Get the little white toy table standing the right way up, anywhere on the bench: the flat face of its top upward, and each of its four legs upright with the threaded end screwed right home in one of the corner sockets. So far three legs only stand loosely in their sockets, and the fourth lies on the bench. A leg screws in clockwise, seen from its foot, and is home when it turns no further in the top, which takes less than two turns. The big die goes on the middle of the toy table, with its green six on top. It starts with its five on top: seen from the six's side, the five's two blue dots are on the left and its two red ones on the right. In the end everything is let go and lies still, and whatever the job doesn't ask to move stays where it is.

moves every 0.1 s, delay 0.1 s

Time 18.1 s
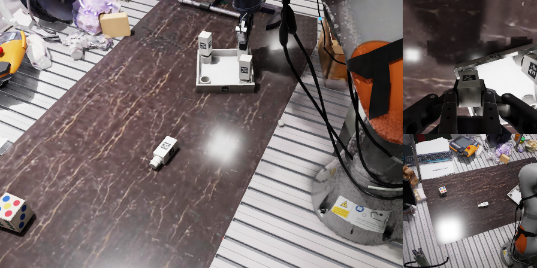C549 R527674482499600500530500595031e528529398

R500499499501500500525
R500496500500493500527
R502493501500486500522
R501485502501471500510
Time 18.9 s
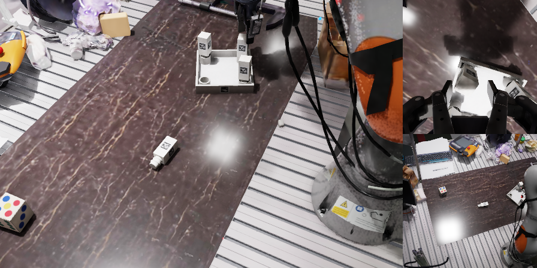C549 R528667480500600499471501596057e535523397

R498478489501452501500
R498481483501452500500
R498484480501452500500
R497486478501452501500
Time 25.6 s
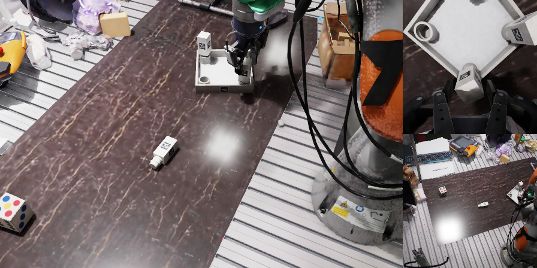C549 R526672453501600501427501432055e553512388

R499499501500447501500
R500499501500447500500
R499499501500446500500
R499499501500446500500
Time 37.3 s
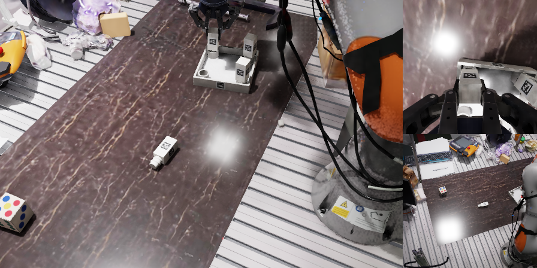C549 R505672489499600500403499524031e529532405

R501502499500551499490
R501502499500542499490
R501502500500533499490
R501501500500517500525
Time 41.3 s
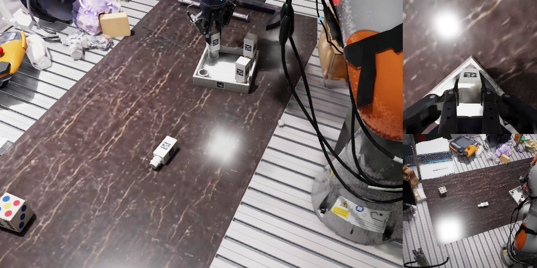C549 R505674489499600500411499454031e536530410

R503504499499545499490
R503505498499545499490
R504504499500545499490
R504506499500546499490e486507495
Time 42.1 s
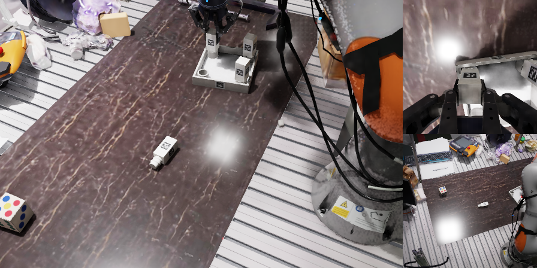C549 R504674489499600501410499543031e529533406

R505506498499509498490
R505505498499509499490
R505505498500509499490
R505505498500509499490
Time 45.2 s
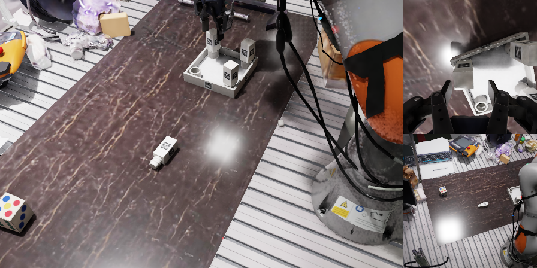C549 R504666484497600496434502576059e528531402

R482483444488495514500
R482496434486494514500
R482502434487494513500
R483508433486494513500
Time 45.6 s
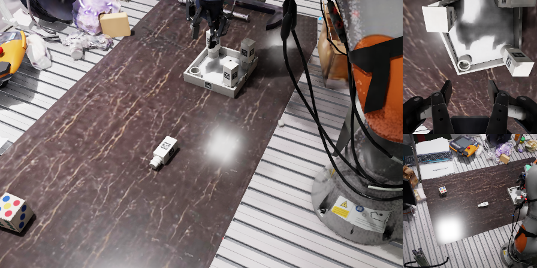C549 R496660462479595478428500569059e537523399

R481510432485494513500
R483514434484494511500
R483516434484494511500
R484522434484494510500
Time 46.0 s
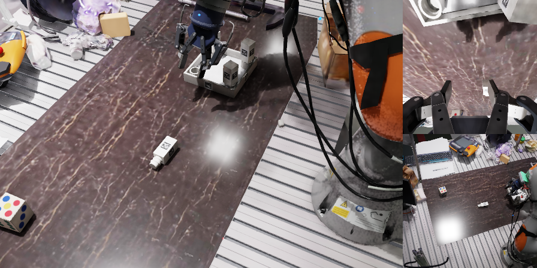C549 R487663435465584457421499562059e540523402

R485524434483494510500
R485528438483494509500
R486532443483494508500
R490528459487496505500
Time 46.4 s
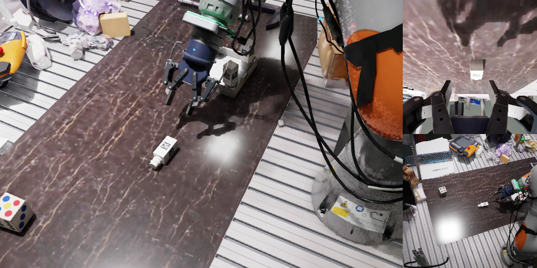C549 R479672411458566437416499554059e537531411

R495522475491498503500
R497511490496499502500
R499505497
hold
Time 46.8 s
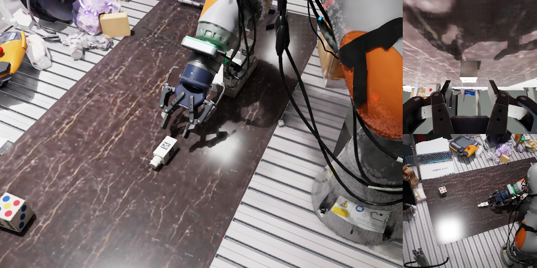C549 R477679401458557430414500552059e533540419

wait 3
R497504496
R495508491
R493512485
R491515480
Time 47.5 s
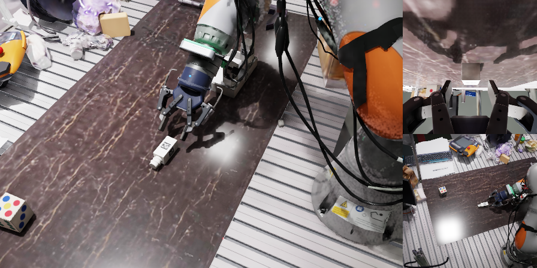C549 R475681400457557430415500552059e532541420

R493513482500499499490
R496509486500499499490
R498504493500499500460
R500502496500500500460
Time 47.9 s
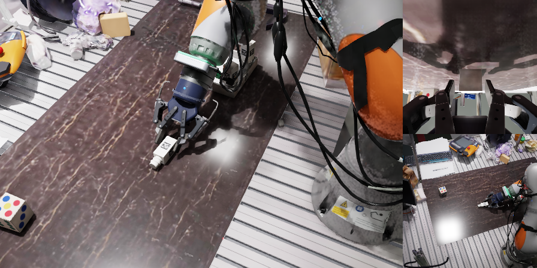C549 R473685395458558430414500551050e529543419

R500501498500500500460
R500500498500500500464
R500500499500500500469
R501500499500500500469
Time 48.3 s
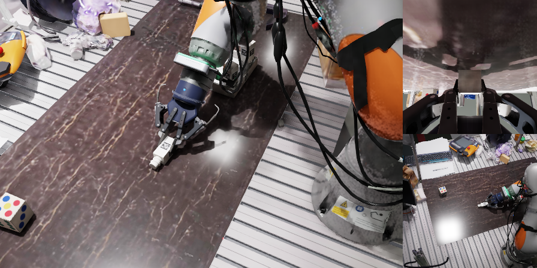C549 R472685394458558430414500551030e529543419

R500494499500500499469
R500488500501500499490
R502477507506500497490
R504468513511502494490
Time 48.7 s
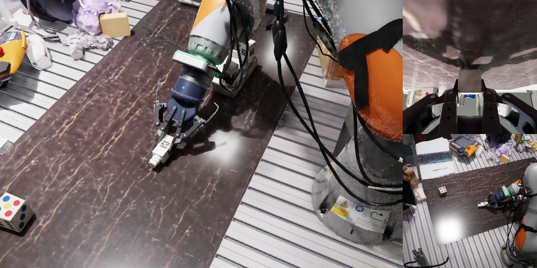C549 R473682394459559431414501552030e530539415

R504462527519503490490
R506460537524503487490
R505461549528503485490
R507464556530504483490
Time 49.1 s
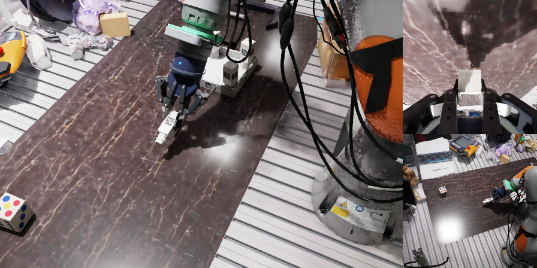C549 R477671406470582451418504557030e536522395

R507467562531504482490
R507470564531503481490
R507477565531503479490
R508482565530503477490
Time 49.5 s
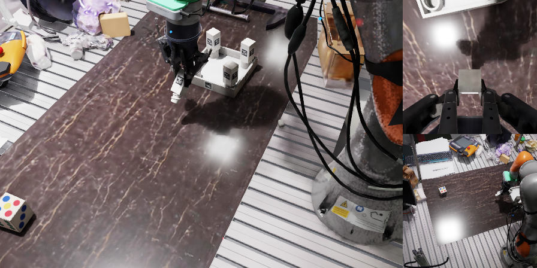C549 R484660433497600493424502565030e537516374

R509495561528503476490
R510505559527504476490
R510519545521503479490
R508527534516502482490
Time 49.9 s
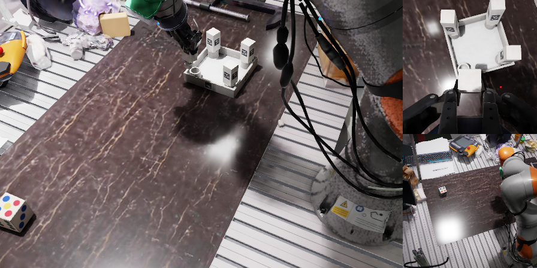C549 R489657458529591530429499571030e519526364

R507525519509502489490
R504520508504500494490
R502508504
R500502503
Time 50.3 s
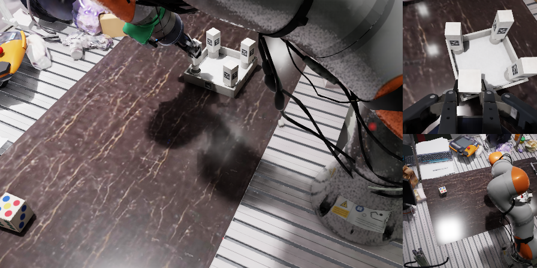C549 R491666464542582539431501572030e505539362

R499499503
R500499502
R501499502
R501499502
hold
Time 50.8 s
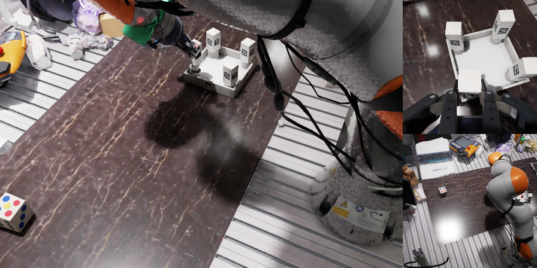C549 R491666465542582539430501572030e505540362

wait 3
R499500500
R499501499
R499502499
R499502499
R498502499
R498503499
R499503499
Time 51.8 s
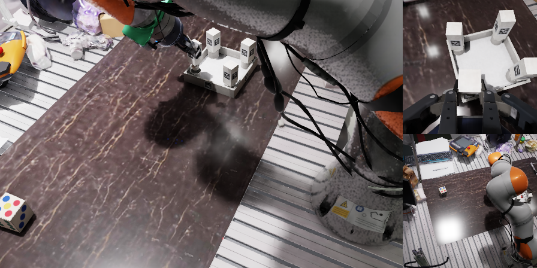C549 R491666465542582540430501572030e504540362

R499504498
R499504498
R500504498
R500504498
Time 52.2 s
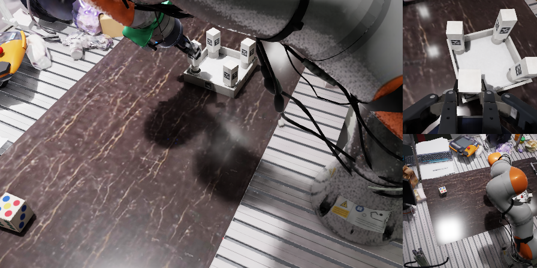C549 R490667465542582540430501572030e504541362

R500504498
R500505497
R500505498
R501505498
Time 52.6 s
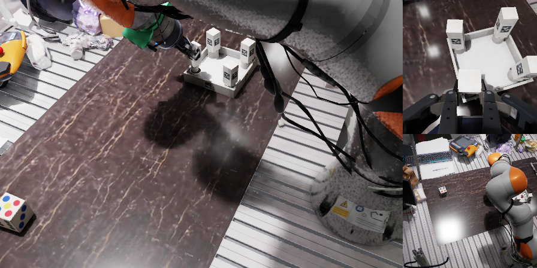C549 R490668465542582540430501572030e504541362

R501504498
R501504498
R501505498
R501504498
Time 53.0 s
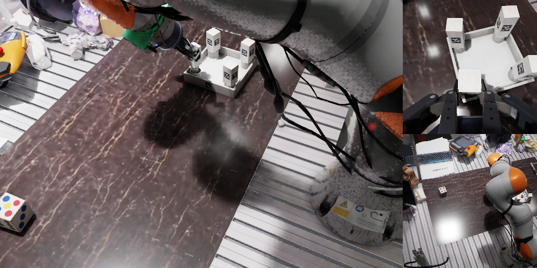C549 R490669465542582540430501572030e503541362

R501505498
R501505498
R501505498
R501505498
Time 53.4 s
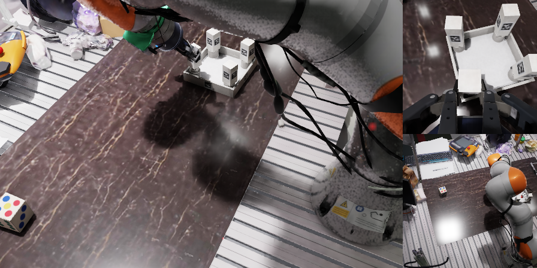C549 R490670465542582540430501572030e503542362

R501505498
R501505498
R501505498
R501504498
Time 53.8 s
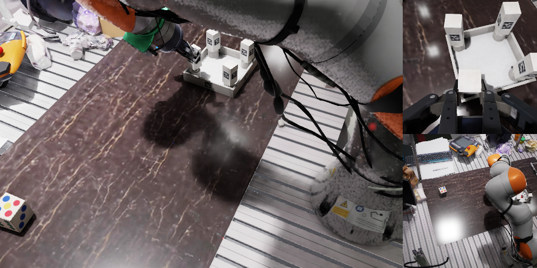C549 R490671465542582540430501572030e502542362

R501504497
R501504498
R501505498
R501505498
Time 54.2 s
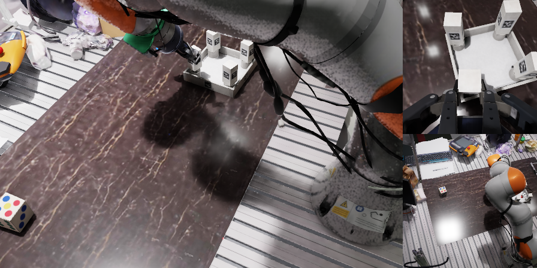C549 R490672465542582540430501572030e502543362

R501505498
R501505498
R500500500
hold
hold
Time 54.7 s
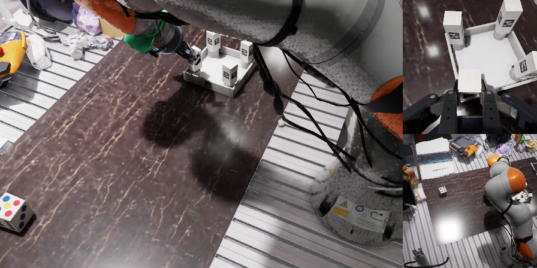C549 R490672465542582540430501572030e502543362

hold
hold
R500501499500500500537
R500500499500500500537
R500500499500500500537
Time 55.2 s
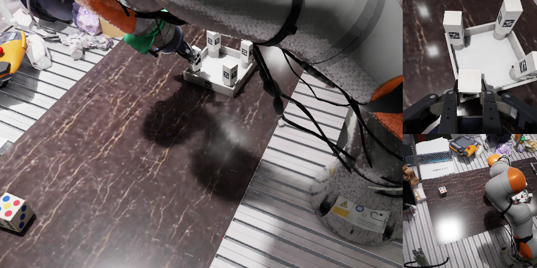C549 R490672465542582540430501572034e502543363

R500500499500500500531
R500500499498493502519
R500500500496486504507
R501498499489474508500
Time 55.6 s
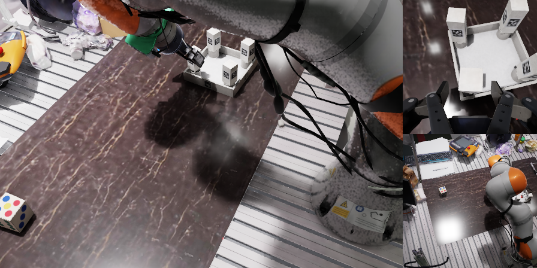C549 R490673466537583541425501566068e505540364

R501497499484463510500
R506493500480461509500
R506493500478459507500
R504494504477458504500
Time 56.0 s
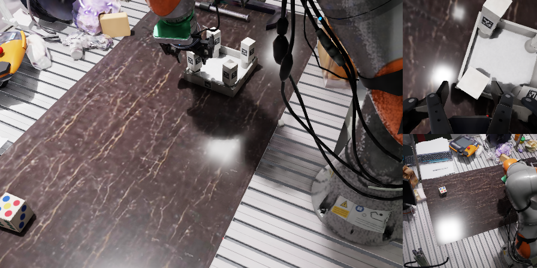C549 R490674464512593534403504523068e523524373

R505494506476455500500e545498570
R503495508480451497500e531508562
R502497509484449497500e519514551
R502500507492449498500
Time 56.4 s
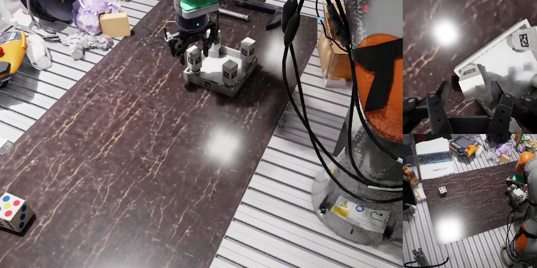C549 R491672464500600505414502450068e540521397

R500502506498451500500
R500501501500451500500
R500500501500452500500
R500500501500452500500
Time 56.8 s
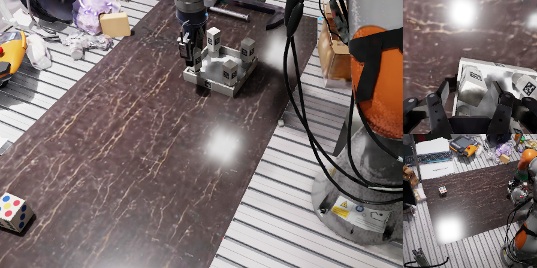C549 R491672465500600500473500404068e546523407

R500500501500451500500
R500500501500451500500
R500500500499452500500
R501501500499465500500
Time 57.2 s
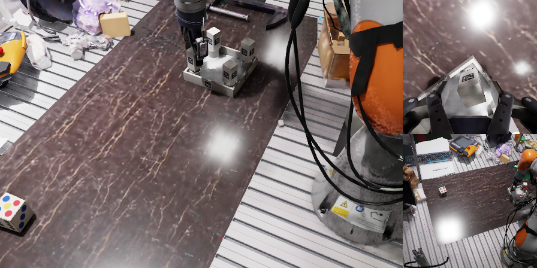C549 R491672465500600501547500412068e551524411

R500501501500478501500
R501500501500490500478
R502500501500498500478
R501500502500500500460
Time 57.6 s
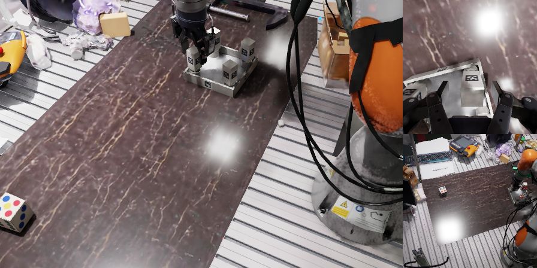C549 R490672465500600500570500428068e554524414

R501500502500500500460
R500500501500500500460
R500500501500500500465
R500500501500500500469
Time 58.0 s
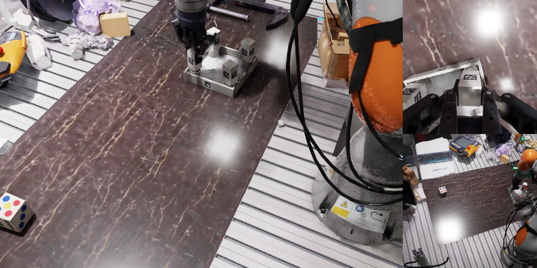C549 R491672465500600500570500428030e554524414

R500500501500500500469
R500500500501514500469
R500499500501528500490
R501499500500539500490
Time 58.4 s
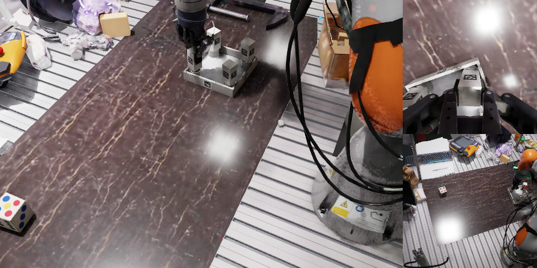C549 R490672466499600500558500419030e553524413

R501500500500548500490
R501500501501550499490
R500500501501550499490
R500500500500550500490
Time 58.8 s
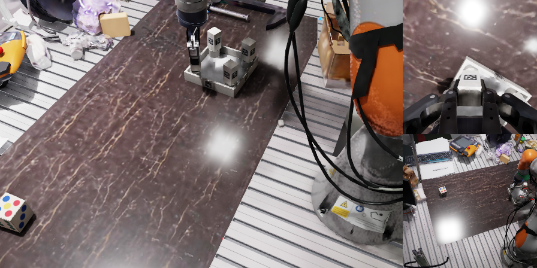C549 R491672465500600500490500401030e548523409

R500500501501550500490
R501500501501550500490
R500500500500549500490
R501500500500550500490
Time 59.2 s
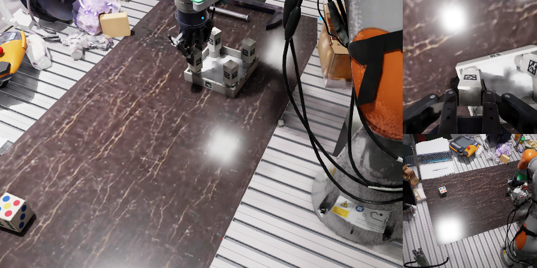C549 R491672465500600500423500436030e542523404

R501500500500550499490
R501501500500550499490
R500501500500550499490
R501501500501550500490
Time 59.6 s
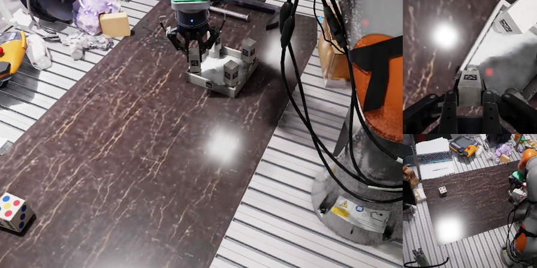C549 R491673465500600500400500509030e536524399

R500501501501550500490
R501501500500541499490
R502501500500533499490
R500501500500517500525
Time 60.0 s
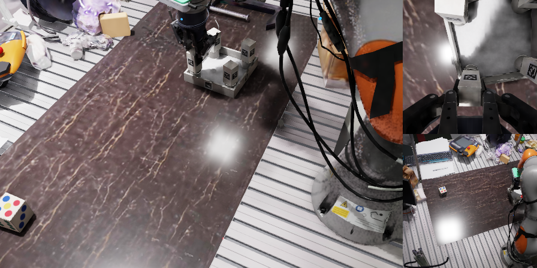C549 R491673465500600500428500570030e531525395

R501500500500503500525
R501500499500495500525
R501500499500489500520
R501500499500471500508
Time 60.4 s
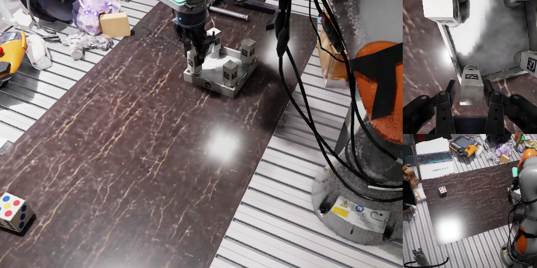C549 R491673465500600500430500572051e530525394

R500500500500455500500
R499500500500452500500
R499499500500452500500
R499499500500451501500
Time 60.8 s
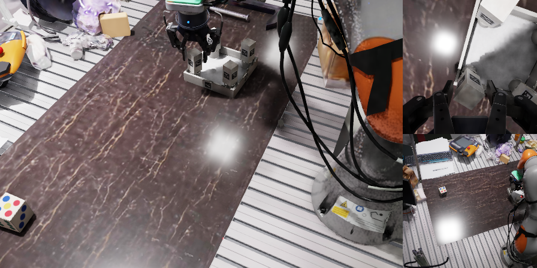C549 R491673465501600500403501524055e534524397

R498499501500451501500
R500499500499452500500
R499499499499451500500
R499499500500451500500
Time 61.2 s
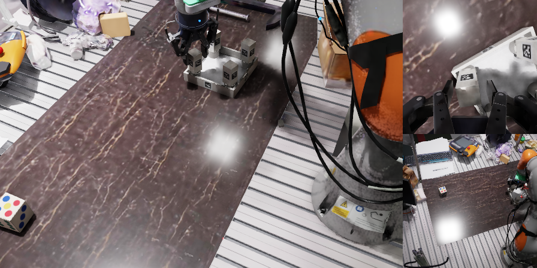C549 R491673465501600500419501442055e540523403

R499500500500452501500
R499500499499452501500
R501500500500452500500
R500500499500451500500
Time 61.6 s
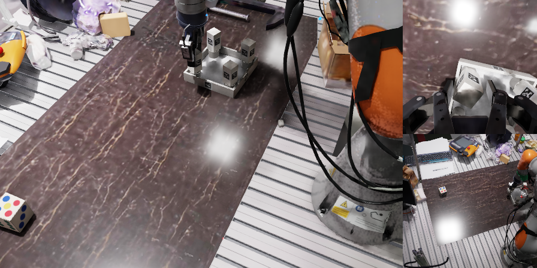C549 R491673466500600501480501402055e546523408

R499500498499451500500
R500501498499452500490
R500501500499452500490
R500501499500473500460
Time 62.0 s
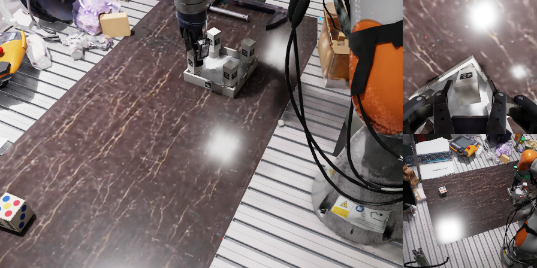C549 R491673466500600501545501411055e551524412

R499501499500495501460
R500500499500500500460
R501499500500500500468
R501499500500500500469
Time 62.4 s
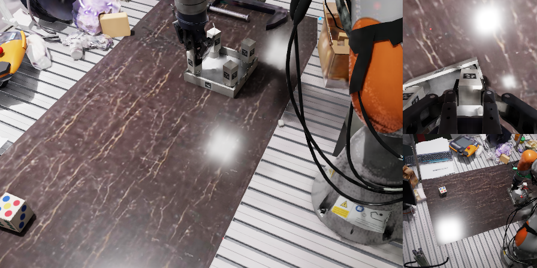C549 R491673466500600501565501424031e553525414

R500499500500500500469
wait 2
R500500500500520500490
R500501500500541500490
R500501501500546500490
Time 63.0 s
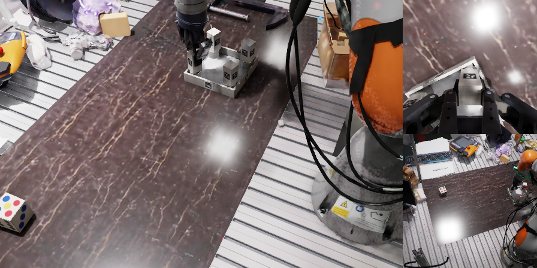C549 R491673465500600500546500411031e552524413

R500501501500546500490
R500501502501546500490
R500501502501546499490
R500501500500546499490
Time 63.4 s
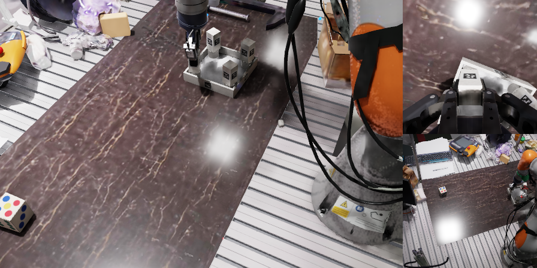C549 R491674465500600500477500403030e547524408

R500501500500546500490
R501502501501546500490
R501503501501546499490
R501503500500546499490
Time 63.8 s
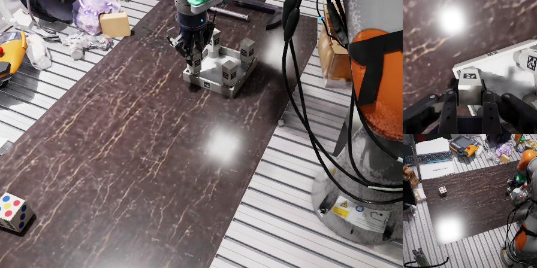C549 R491674466500600501418500442031e541524404

R501503500500546500490
R502503500500546500490
R502504499500546499490
R502504499500546499490
